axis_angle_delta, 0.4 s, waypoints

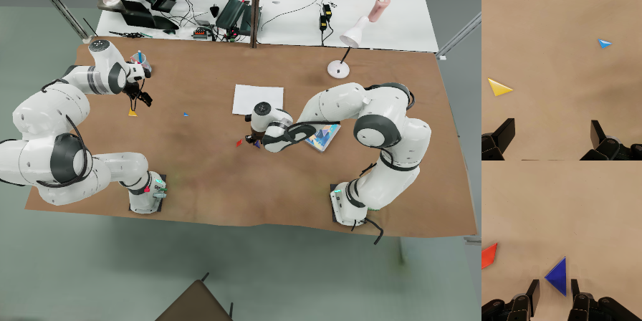R 266 -45 35, 0 0 -100, 24 -97 0, 39. L 370 543 228, 0 0 -100, -37 -93 0, 88. Camera -209 18 1172, 31 2 -95, 6 -100 0

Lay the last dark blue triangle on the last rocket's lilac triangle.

right position: 0.3 0.2 -2.0; rotation: 0.44 -0.87 -0.23 0.2; gripper: 3.9
left position: 0.0 0.0 0.0; rotation: 0.17 -0.29 0.94 0.1
